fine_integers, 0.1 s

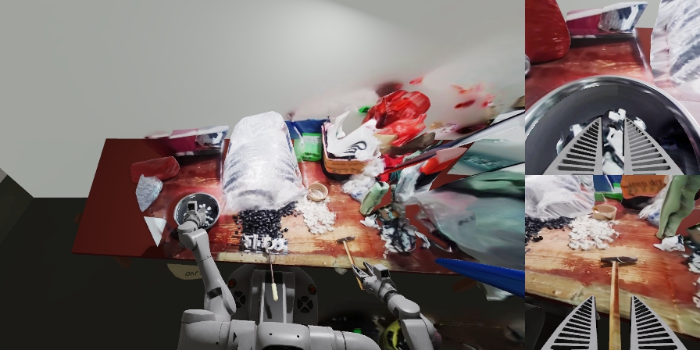R 392 -390 80, 74 20 -64, 26 -97 0, 51. L 650 424 59, 76 10 -64, 14 -99 0, 29. Camera -95 59 1326, 62 2 -78, 7 -100 2
39160,-39006,8027,-27254,-3623,-12704,5051,65031,42425,5852,-27922,-1964,-12983,2949

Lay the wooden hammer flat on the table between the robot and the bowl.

39151,-39002,8006,-27248,-3637,-12701,5206,64490,42729,6954,-27782,-2056,-13164,3050
